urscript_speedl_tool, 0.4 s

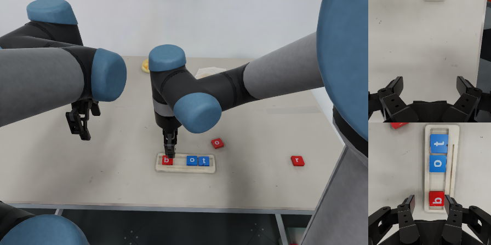R -30 534 454, 1 100 4, 0 4 -100, 49. L -238 451 454, 0 100 0, -2 0 -100, 85. Camera 593, 1 70 72, 100 -1 0

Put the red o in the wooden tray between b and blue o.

speedl(in_tool([0.241, -0.092, 0.008, -0.07, -0.02, -0.62]), a=5) # right
rq_move(106) # right
speedl(in_tool([0.000, 0.000, 0.000, 0.00, 0.00, 0.00]), a=5) # left
rq_move(0) # left
